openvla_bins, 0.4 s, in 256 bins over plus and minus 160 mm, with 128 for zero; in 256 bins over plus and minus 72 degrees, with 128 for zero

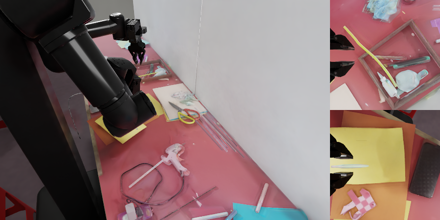R -171 19 1004, -14 68 72, 69 -46 56, 26. L -155 -285 1284, 3 74 67, 97 15 -21, 21. Camera 709, -1 -78 -62

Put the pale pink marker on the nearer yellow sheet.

194 154 78 132 149 142 61 128 128 128 128 128 128 49
